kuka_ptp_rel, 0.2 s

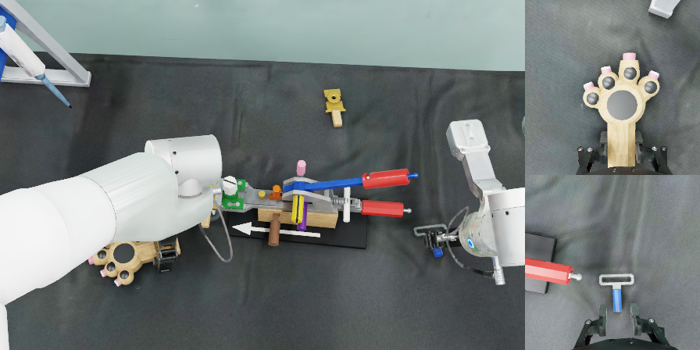R joints 81 43 -104 -88 127 40 -42, 505 -195 59, 32 7 -95, 20 -98 -1, 29. L joints -91 19 133 -63 128 -53 49, 472 230 21, -9 25 -96, 94 34 1, 31. Camera 141 45 955, 45 4 -89, 8 -100 0

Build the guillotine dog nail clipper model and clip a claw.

R: PTP_REL {A1 -0.69, A2 -1.03, A3 -0.19, A4 1.68, A5 -0.57, A6 0.08, A7 1.07}
R: GRIP(21.2)
L: PTP_REL {A1 0.11, A2 0.09, A3 0.03, A4 0.02, A5 0.02, A6 0.09, A7 -0.14}
L: GRIP(43.8)
